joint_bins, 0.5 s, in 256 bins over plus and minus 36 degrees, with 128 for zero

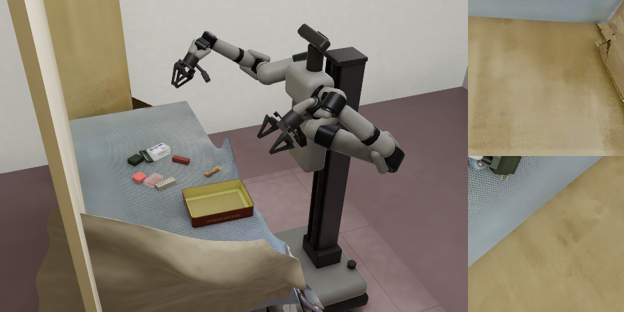R joints 16 66 59 -126 -7 -51 -73, 432 -323 319, 66 24 -71, 31 77 56, 89. L joints 52 71 126 -141 5 -66 -67, 279 261 358, 79 0 -62, -3 100 -4, 89. Camera 829 1504 1233, -28 -78 -56, -94 33 0

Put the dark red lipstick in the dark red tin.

73 119 29 149 106 152 119 253 128 128 128 128 128 128 128 253
